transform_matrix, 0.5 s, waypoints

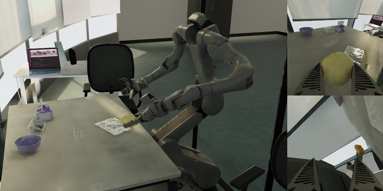R 449 -61 215, 57 79 23, -34 49 -81, 119. L 518 230 131, 56 -64 -53, -70 -71 12, 93. Camera 976 1682 834, -33 -88 -34, -94 35 0
right matrix: 0.748 -0.337 0.572 0.449 -0.382 0.486 0.786 -0.061 -0.543 -0.807 0.234 0.215; gripper: 0.119
left matrix: 0.454 -0.696 0.556 0.518 -0.301 -0.707 -0.640 0.230 0.839 0.122 -0.531 0.131; gripper: 0.093

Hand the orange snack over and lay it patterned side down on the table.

right matrix: 0.748 -0.337 0.571 0.449 -0.382 0.484 0.787 -0.061 -0.542 -0.807 0.234 0.215; gripper: 0.120
left matrix: 0.537 -0.647 0.541 0.528 -0.448 -0.762 -0.467 0.282 0.715 0.008 -0.699 0.081; gripper: 0.088
